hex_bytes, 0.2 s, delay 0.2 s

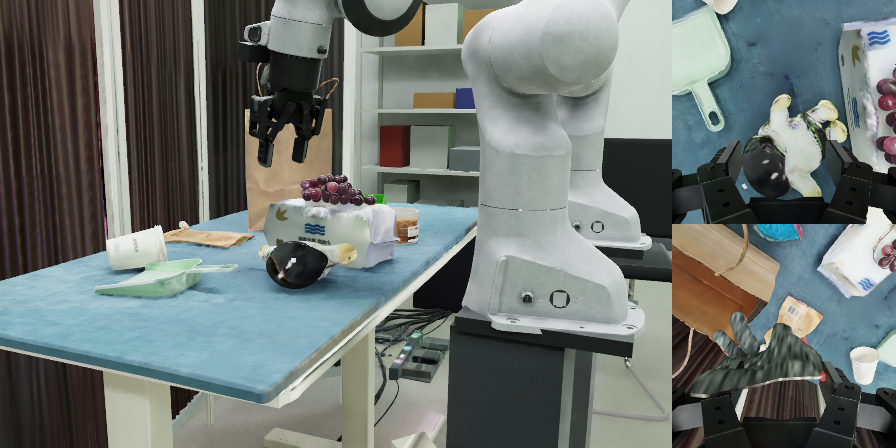R -111 -107 1298, -27 96 1, 12 4 -99, 56. L -82 81 982, -17 97 17, 66 -2 75, 62. Camera 279, 0 19 98, 100 0 0

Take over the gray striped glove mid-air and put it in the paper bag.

8236C27FE8108B2978CF474B8598A18256DF6B945A
